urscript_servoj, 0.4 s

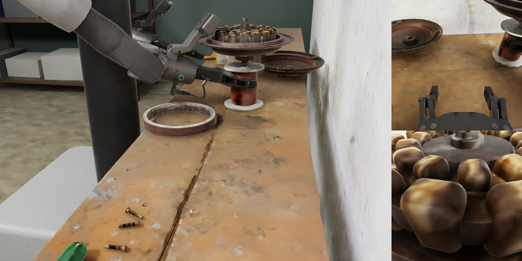R joints -8 8 -48 -60 3 -27 -14, 322 50 63, 81 52 -27, 54 -84 1, 63. L joints 47 10 11 -72 -2 -51 7, 162 218 72, 95 -10 -28, -10 -99 -1, 72. Camera 429 -897 330, -22 90 -39, 97 23 -3
servoj([-0.1420, 0.1467, -0.8303, -1.0408, 0.0505, -0.4643, -0.2358]) # right
rq_move(34) # right
servoj([0.8224, 0.1833, 0.1904, -1.2506, -0.0421, -0.8892, 0.1209]) # left
rq_move(0) # left

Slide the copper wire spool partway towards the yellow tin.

servoj([-0.1255, 0.1465, -0.8683, -1.0357, 0.0398, -0.4543, -0.1714]) # right
rq_move(80) # right
